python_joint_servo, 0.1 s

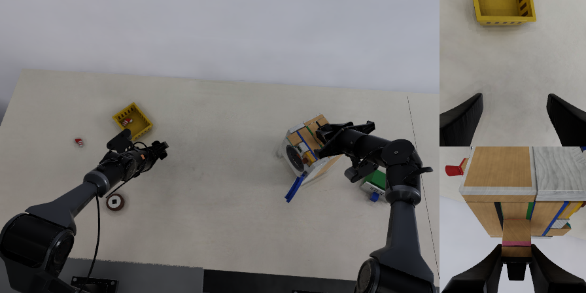R joints -15 98 -77 44 52 109, 435 -297 233, 60 36 -71, -52 85 -1, 31. L joints -14 105 -56 4 17 -53, 400 188 70, 47 -11 -88, 49 -80 36, 75. Camera 71 -36 966, 39 2 -92, 6 -100 0
right.servo_j([-0.261, 1.703, -1.336, 0.770, 0.910, 1.908])
right.gripper.move(0.031)
left.servo_j([-0.241, 1.838, -0.983, 0.062, 0.289, -0.934])
left.gripper.move(0.075)

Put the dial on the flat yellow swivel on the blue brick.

right.gripper.move(0.000)
left.servo_j([-0.105, 1.767, -0.913, 0.018, 0.562, -0.751])
